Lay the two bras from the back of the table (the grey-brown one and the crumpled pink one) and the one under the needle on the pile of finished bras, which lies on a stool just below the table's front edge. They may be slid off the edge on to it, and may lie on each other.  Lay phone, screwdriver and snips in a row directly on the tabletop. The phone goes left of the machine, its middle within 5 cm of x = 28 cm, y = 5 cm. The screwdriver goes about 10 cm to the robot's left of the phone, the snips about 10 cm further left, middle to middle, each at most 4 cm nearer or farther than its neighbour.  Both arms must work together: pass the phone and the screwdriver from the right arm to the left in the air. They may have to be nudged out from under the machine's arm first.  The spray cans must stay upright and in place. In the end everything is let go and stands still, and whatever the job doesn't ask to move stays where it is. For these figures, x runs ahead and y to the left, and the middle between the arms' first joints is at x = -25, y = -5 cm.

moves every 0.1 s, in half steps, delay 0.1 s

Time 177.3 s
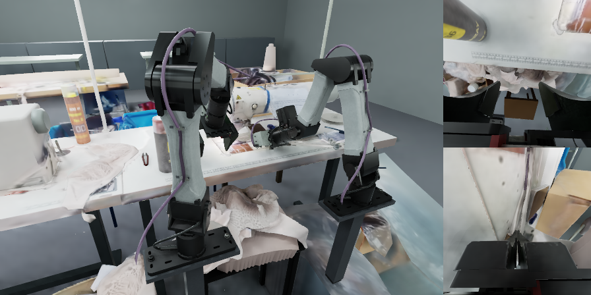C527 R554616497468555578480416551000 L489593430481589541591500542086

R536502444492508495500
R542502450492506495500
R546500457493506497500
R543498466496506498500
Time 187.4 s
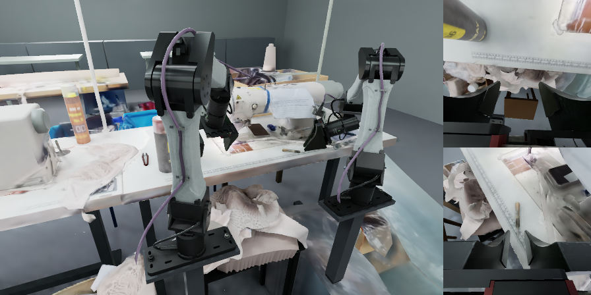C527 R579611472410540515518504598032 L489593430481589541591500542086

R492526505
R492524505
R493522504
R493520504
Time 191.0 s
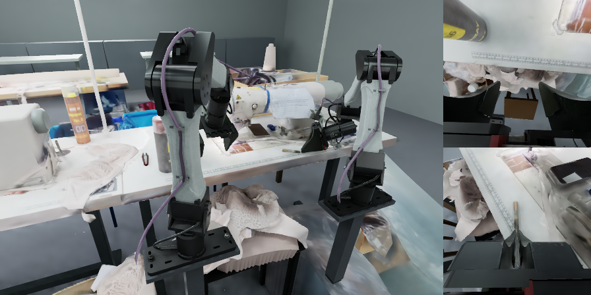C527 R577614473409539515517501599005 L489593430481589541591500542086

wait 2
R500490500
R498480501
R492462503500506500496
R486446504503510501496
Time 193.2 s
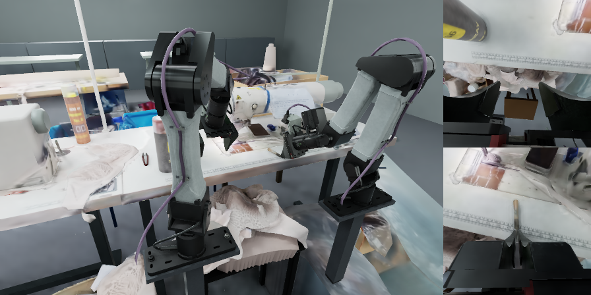C527 R555615463456549575585497552005 L489593430481589541591500542086

R467416542530528526496
R464416541529522527496
R460416542530518529496
R456414542530518529496
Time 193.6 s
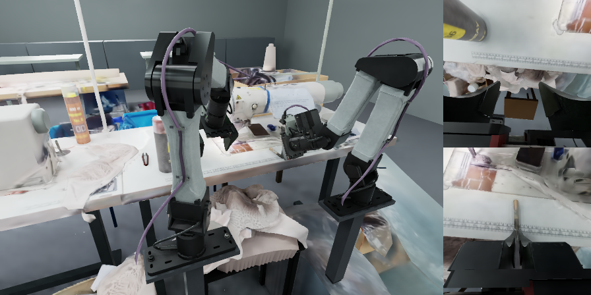C527 R556614462466549581591493542005 L489593430481589541591500542086

R454414543528512530496
R454416543526506531496
R458416545526502531496
R454416543526500531496
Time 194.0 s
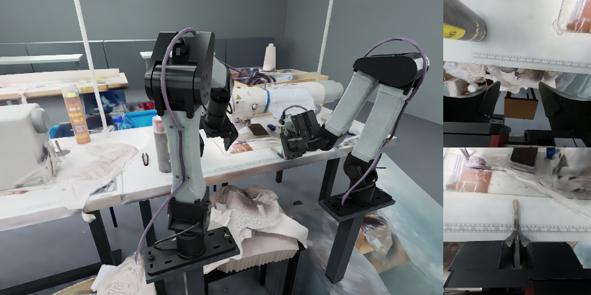C527 R556614462474547584593491534005 L489593430481589541591500542086

R453416541526498531496
R451416542526496531496
R455420538525496529496
R461430529523496526496
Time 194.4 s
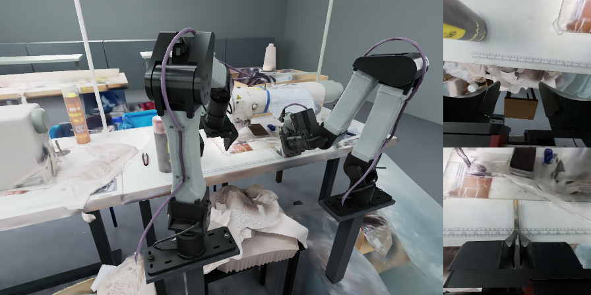C527 R554612464473544586594493533005 L489593430481589541591500542086

R471444521518496522496
R476456515515496517496
R480466510510496512496
R487480506507496507496
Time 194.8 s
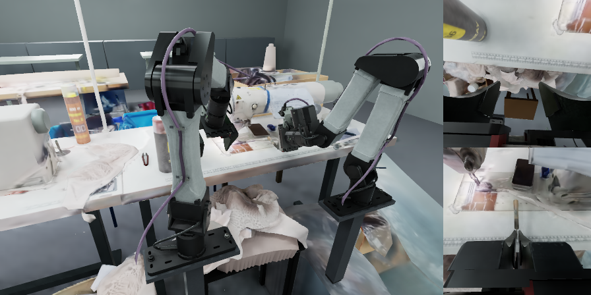C527 R552606467471537588595498532005 L489593430481589541591500542086

R492490503503496505496
R496498500
hold
R503506498
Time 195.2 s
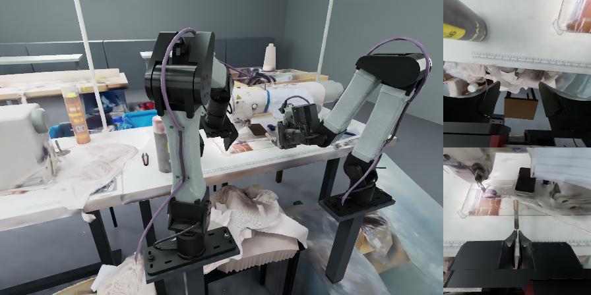C527 R550603468468533589594501534005 L489593430481589541591500542086

R504506500
R504506500
R504506500
R503506498
R503504498
R503504498
R503504498
R502504496
R502504496
R504504502501500490496
R506504506502498485496
R510504515507496470496
R512504523508494457496
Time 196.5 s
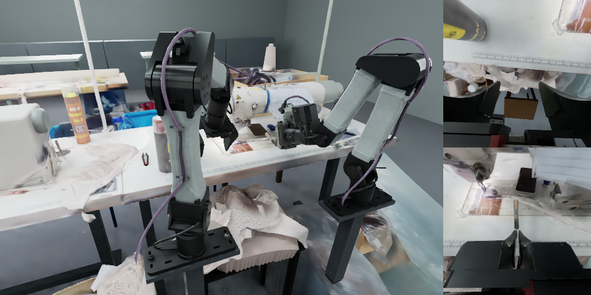C527 R550603468467533589594500535005 L489593430481589541591500542086

R514506526511494446496
R521512527509494440496
R529518527509496435496
R530518529511496434496
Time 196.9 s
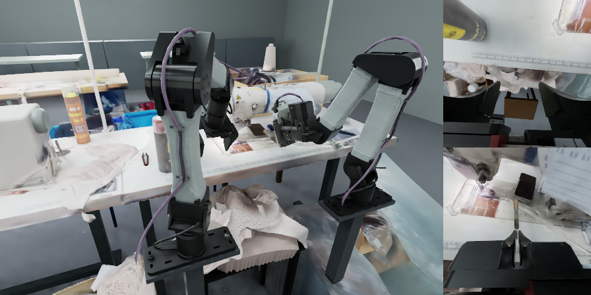C527 R549602472468532589589479539005 L489593430481589541591500542086

R530516529510498433496
R531514528511498434496
R531510530512498433496
R531510528512498433496
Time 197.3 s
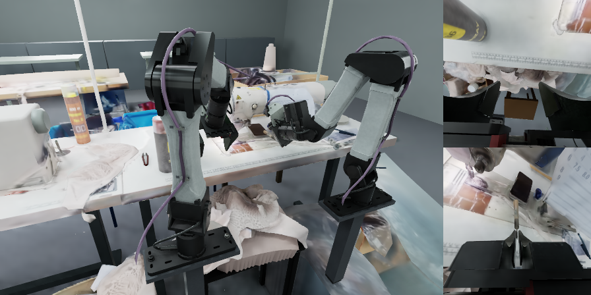C527 R551602476473535590579454541005 L489593430481589541591500542086

R530508529512498433496
R529502531515498437496
R526498533517496437496
R524494535518496439496
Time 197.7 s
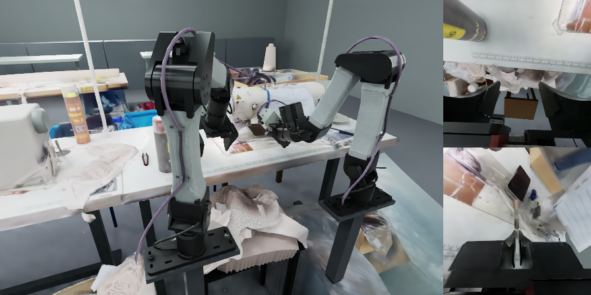C527 R554604479479537590560432542005 L489593430481589541591500542086

R522490536519496441496
R521484537521496442496
R523484537521498442496
R526484538521498440496
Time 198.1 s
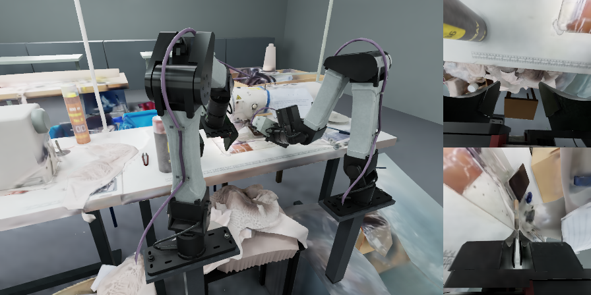C527 R555605483483536592537416540005 L489593430481589541591500542086

R526486538521498440496
R526486538521498440496
R525486543522500444496
R524484549523502446496
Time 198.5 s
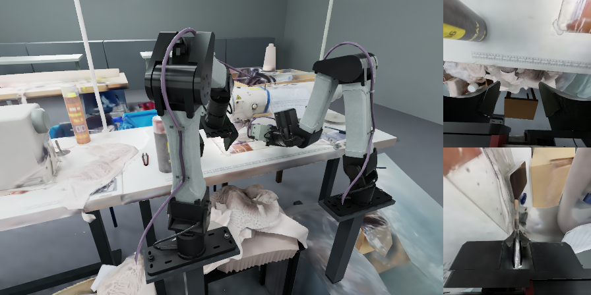C527 R556605487487534593515408536005 L489593430481589541591500542086

R519488564520508457496
R515490573518512468496
R512494575516514480496
R515500566513516487496
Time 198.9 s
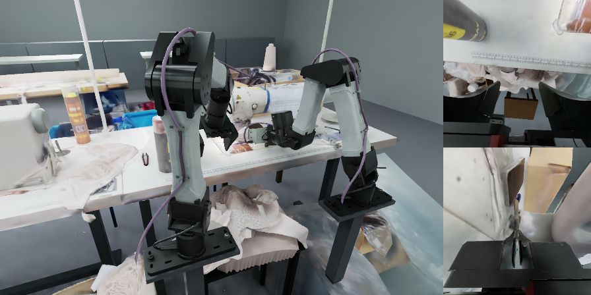C527 R557605498493528596495404527005 L489593430481589541591500542086

R516506551510516489496
R516508540508514490496
R516508533506514491496
R518508524505512492496
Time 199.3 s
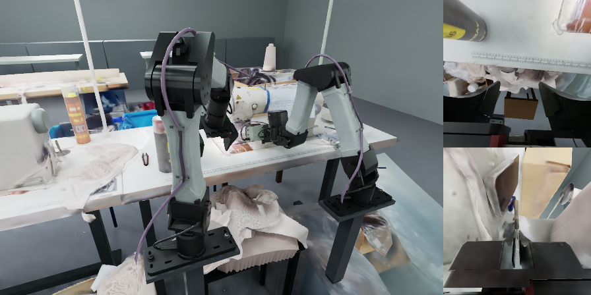C527 R556605506497523597493403523005 L489593430481589541591500542086

R518514514497510492496
R519520507492508491496
R518526505487508491496
R518532505482506490496
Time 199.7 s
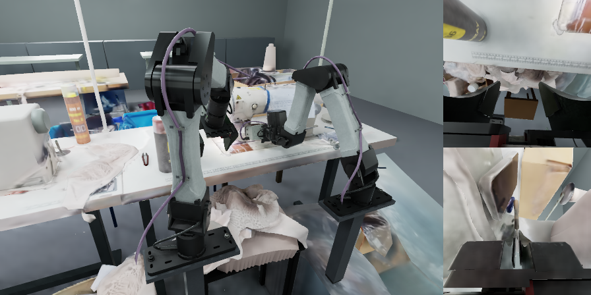C527 R557605509498522597493403522005 L489593430481589541591500542086

R515532502481506493496
R516532499481504493496
R512528500482504495496
R512528497482504495496
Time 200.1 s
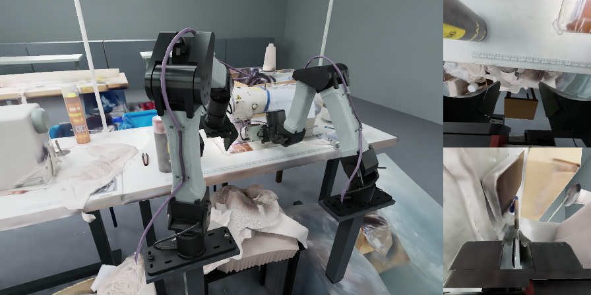C527 R557607509500526596491404526005 L489593430481589541591500542086

R514528496484504493496
R513526494486504492496
R513526494486504492496
R513526494486504492496
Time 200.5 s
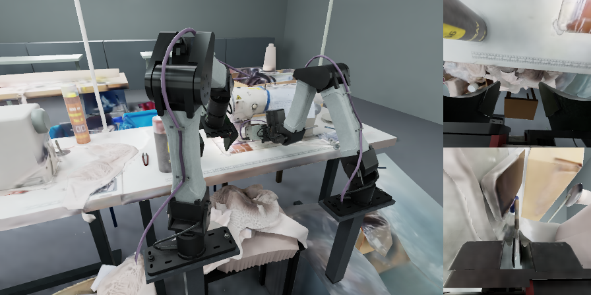C527 R557607510500527596491404527005 L489593430481589541591500542086

R513526494486502492496
R512526493487502494496
R512526493489502493496
R512526493490502495496
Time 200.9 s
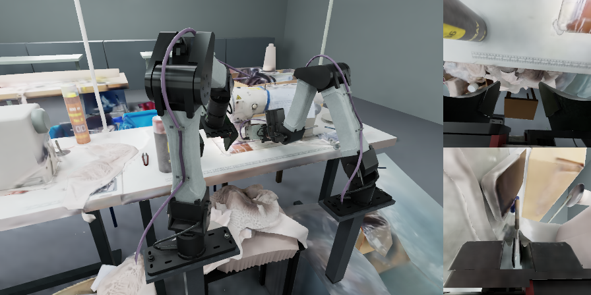C527 R558607510500529596491405529005 L489593430481589541591500542086

R510522494491502494496
R508520495492500495496
R506518494492500495496
R506518494492500495496
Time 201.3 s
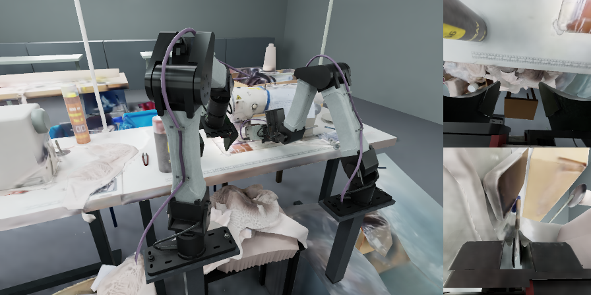C527 R558608510501530595491405530005 L489593430481589541591500542086

R506512494493500497496
R506508494495500496496
R508498495
R511492495
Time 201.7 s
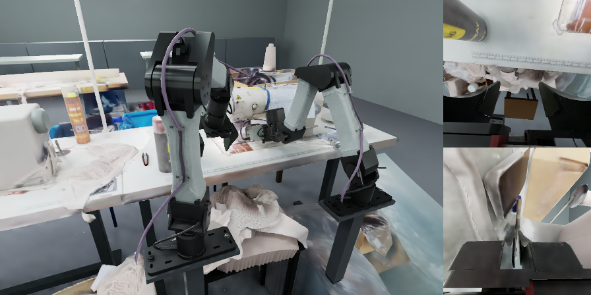C527 R558608510501531595491405531005 L489593430481589541591500542086

R511486498499502498496
R503470505508500505496
R499476506510500505496
R494480506510498505496
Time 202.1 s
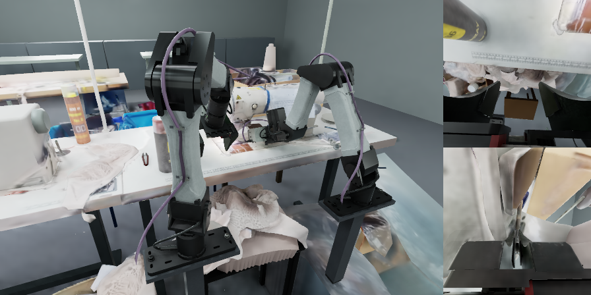C527 R562611509504538593487408538005 L489593430481589541591500542086

R489484505511498507496
R488490503511498507496
R489490505511498507496
R489488505511498507496
R489488505511498507496
R488488503511498507496
R488488503511498507496
R489488505511498507496
R488490503511498507496
R489488505510498505496
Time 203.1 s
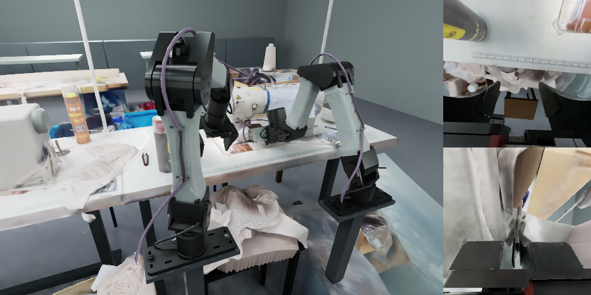C527 R562611509504537593488408538005 L489593430481589541591500542086

R490488504510498505496
R493488504508498505496
R495486503507498503496
R496486505507498503496
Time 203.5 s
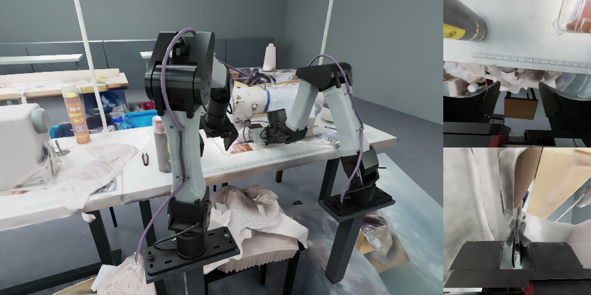C527 R562611509504536593489407536005 L489593430481589541591500542086

R496486505506500501496
R496486505
R496486505
R494486506
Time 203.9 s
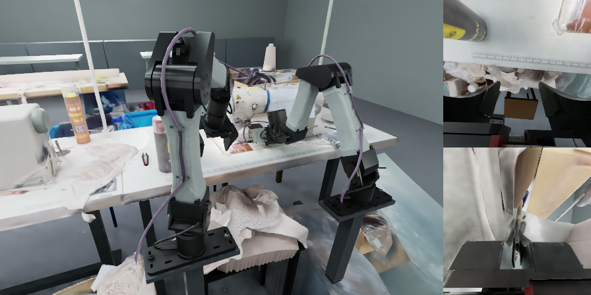C527 R562611509504535594489407535005 L489593430481589541591500542086

R494488506
R494490506
R496490505
R495492503
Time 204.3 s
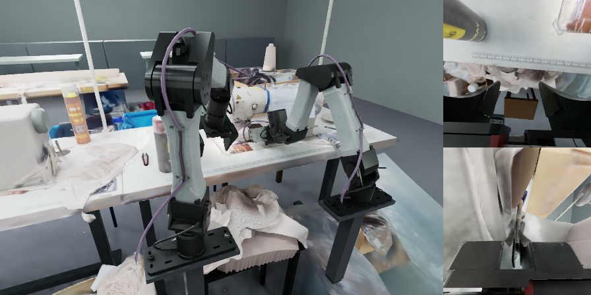C527 R562611509504534594489407535005 L489593430481589541591500542086

R495492503
R496492505
R498492504
R499494503
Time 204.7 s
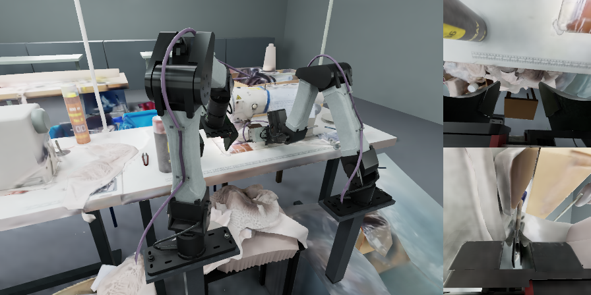C527 R562610509503534594489407534005 L489593430481589541591500542086

R501496502
hold
R492502503498494504496
R485506502496488505496
R474508493493486504496
R466510484493486504496
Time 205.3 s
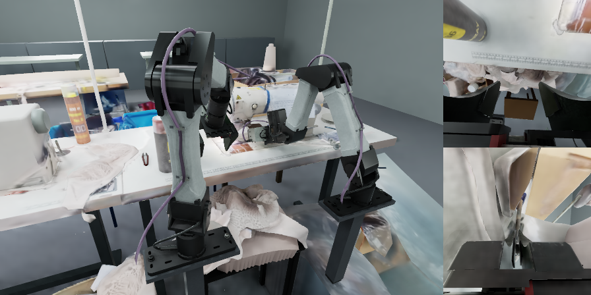C527 R561610510501534594489407534005 L489593430481589541591500542086

R462508470493488504496
R458508460495488503496
R458508456495490503496
R464506454495492503496
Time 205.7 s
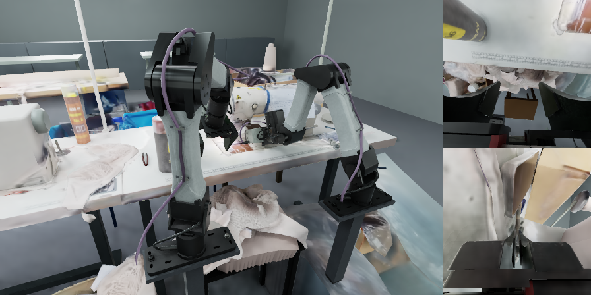C527 R557611508497535594488407534005 L489593430481589541591500542086

R482504460495494503496
R498502463496498505496
R515498455500500507496
R522494448504502510496
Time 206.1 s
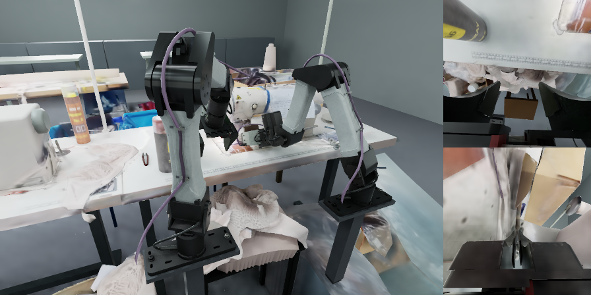C527 R552611504494535594486407534005 L489593430481589541591500542086

R521484432504502514496
R519476425504502518496
R510466418500504523496
R507462425500508526496
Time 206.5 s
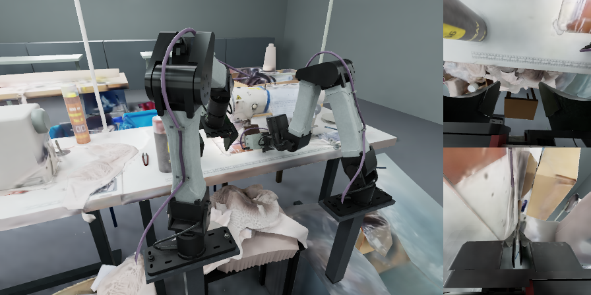C527 R553610493489534593489406533005 L489593430481589541591500542086

R508470445499510524496
R511494450490514525496
R515518453483518525496
R516524454481518522496
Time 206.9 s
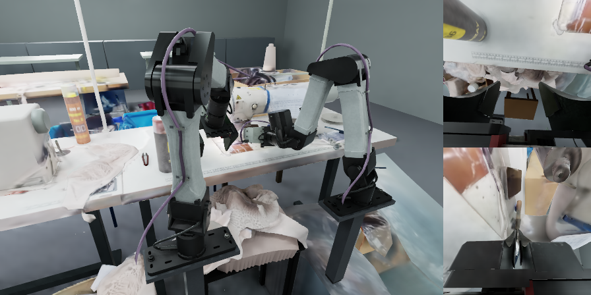C527 R549602487484529594501404529005 L489593430481589541591500542086

R516524457481518522496
R519524462479518520496
R520524464480518517496
R519522467482516516496
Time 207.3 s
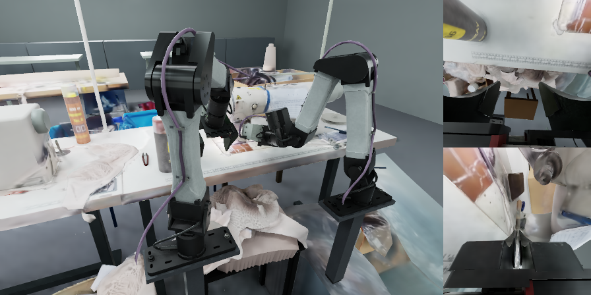C527 R547602482483532593517408535005 L489593430481589541591500542086

R522520475488514510496
R518516477488514510496
R517516475488516510496
R515512474487516513496
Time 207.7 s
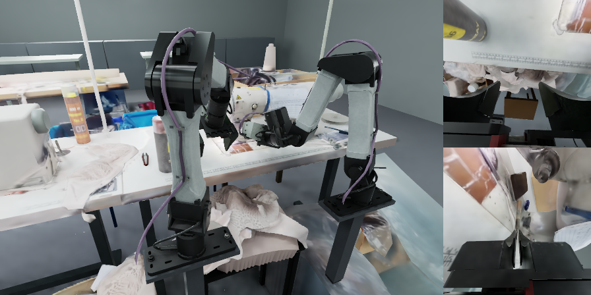C527 R546604479483535592525411539005 L489593430481589541591500542086

R516508480489514509496
R520506487493512504496
R520504490496510500496
R519504493496510500496
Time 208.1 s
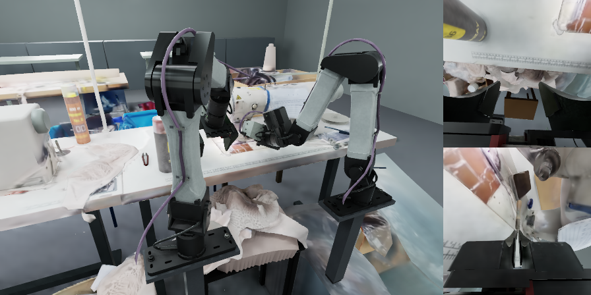C527 R546604477483538591530414541005 L489593430481589541591500542086

R519504493497510499496
R519504493496510498496
R517502494496508498496
R511502495
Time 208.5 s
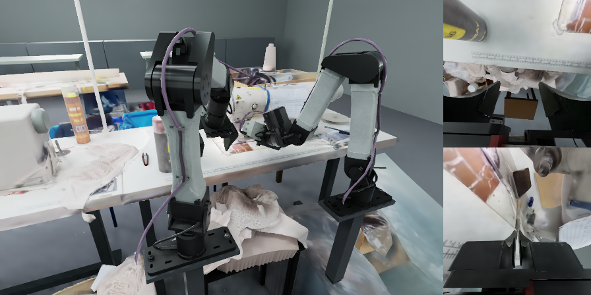C527 R547605477485538591531414541005 L489593430481589541591500542086

R507502496
R503504498
hold
hold
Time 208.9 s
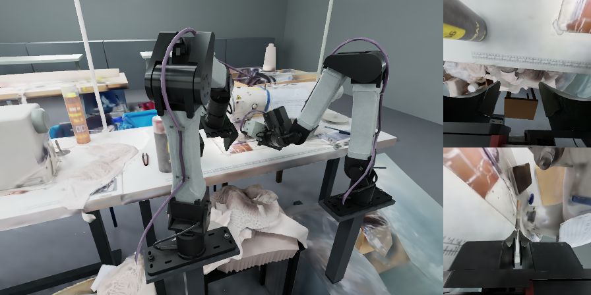C527 R548605476487540591532415541005 L489593430481589541591500542086

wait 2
R492500503502498496496 L493496493
R486500504503498493496 L487492487500504500500
R472498508507498484496 L468480468497510499500
R459502514510500475496 L454468449496516498500
R470508512507500474496 L464470450496516498500
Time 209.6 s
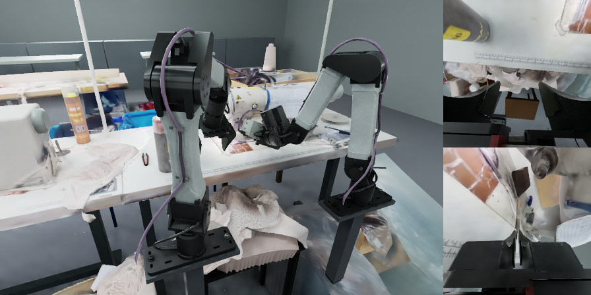C527 R545604477487538592530413540005 L485592429481589541591500542086

R472510513507500470496 L466470441493522497500
R474506514509502466496 L464476435488526496500
R465506515511502465496 L460478428486526497500
R455510519511500458496 L465478432488524496500
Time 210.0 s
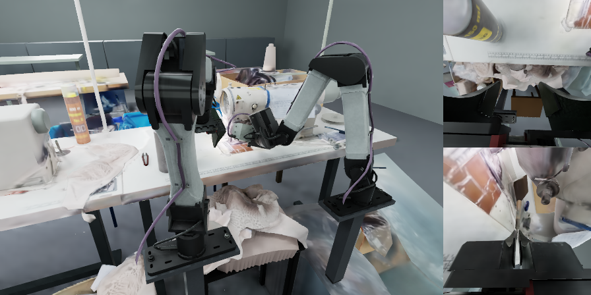C527 R538603478491535593520409536005 L477586423484589543593499537086

R451512524514500454496 L479484440488524496500
R452514540512502459496 L495496454488520496500
R458516550510502468496 L503502467491516496500
R470514554508502479496 L510504478493512497500
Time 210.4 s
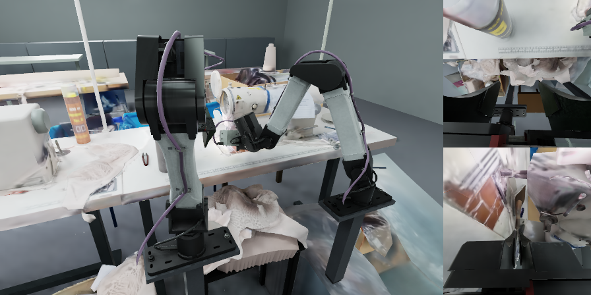C527 R528605483496531595504405531005 L472583417486590541595501531086

R479514553508500486496 L510502482497508495500
R489516550506500491496 L509502485497506495500
R497516537503502493496 L509502485497506495500
R496518531 L506500487
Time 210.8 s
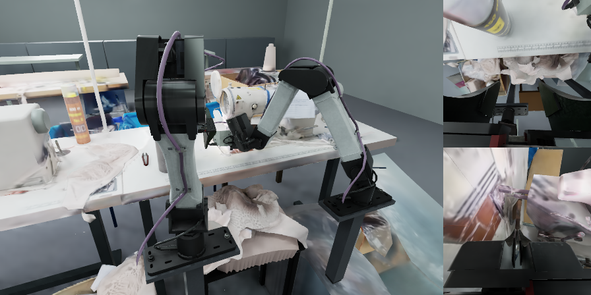C527 R523605489498528596498404528005 L472583416488591540596501528086

R492516529 L504502491
R494522528 L501502494
R499526522499498494496
R502528515499496494496
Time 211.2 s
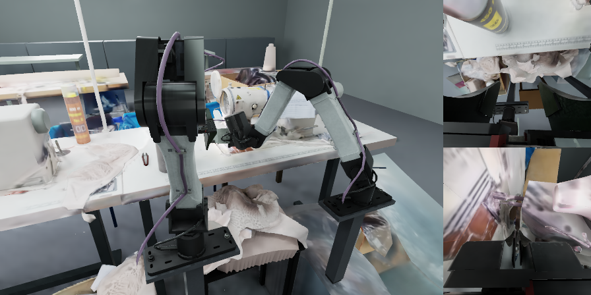C527 R522604492498526596500404526005 L473583415490591539597500526086

R502530511496498493496
R499530510494498494496
R499534510491500494496
R500540507489502493496
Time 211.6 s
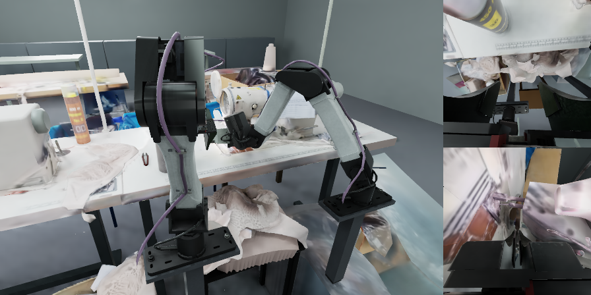C527 R522604493499526596499404526005 L473583415490592539597499526086

R503546505486504492496
R504552502483506492496
R507552500485506491496
R509550499486506490496
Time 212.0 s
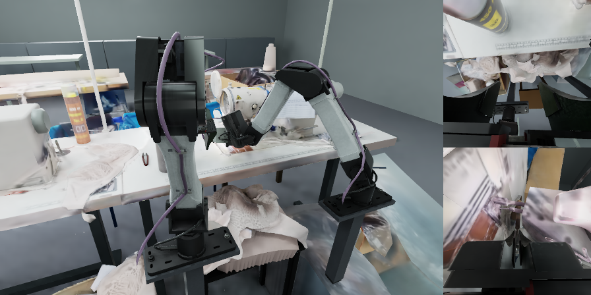C527 R520605493500529596500404529005 L473583415490592539597499526086

R513546501489504490496
R513540501492504491496
R513536501493504493496
R512534504493504493496
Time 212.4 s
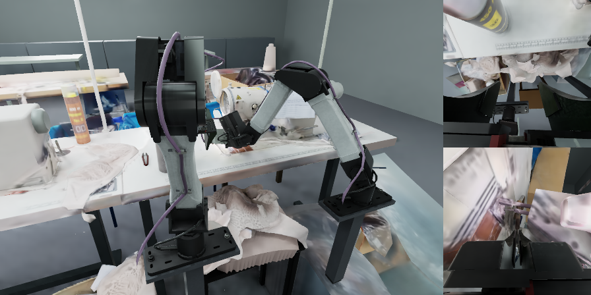C527 R520607493501532595499405532005 L473583415490592539597499526086

R511534503495502492496
R513528501496502493496
R511518503497502495496
R508506502
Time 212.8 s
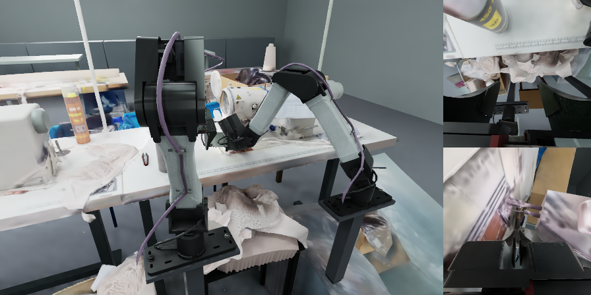C527 R521611493502534594497406534005 L473583415490592539597499526086

R506502501
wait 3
R510502496499504498496
R519502493498508497496
R529502486498518497496
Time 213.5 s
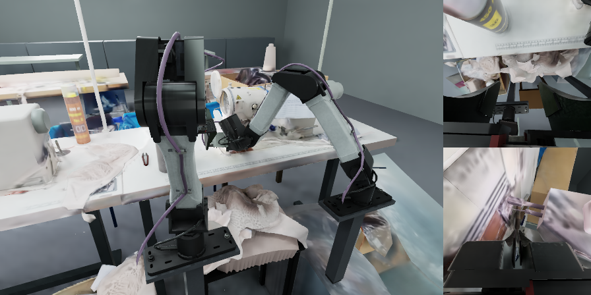C527 R522611494504534594497406534005 L473583415490592539597499526086

R536502478498526497496
R540502473498530497496
R544500468498530497496
R550500466497522495496
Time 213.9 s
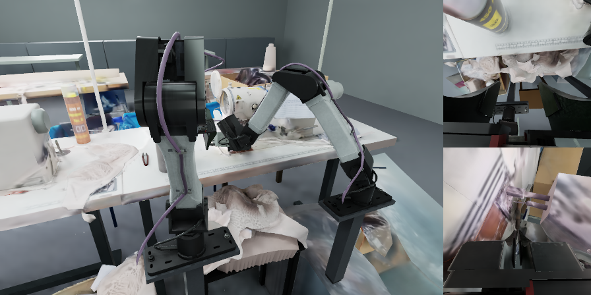C527 R525611492513534593501406535005 L473583415490592539597499526086

R553500467499514494496
R553498467497508495496
R554496466497504495496
R543494471
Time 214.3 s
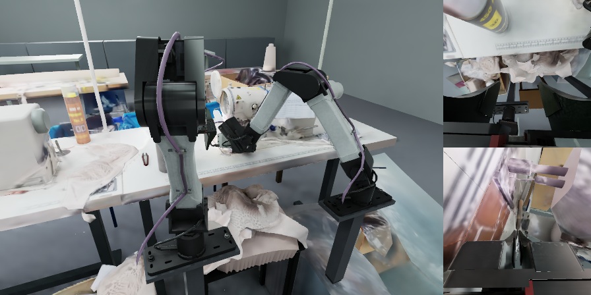C527 R532612489522534591503406534005 L473583415490592539597499526086

R539492476
R526488481
R518486484500496504496
R512480478501494509496
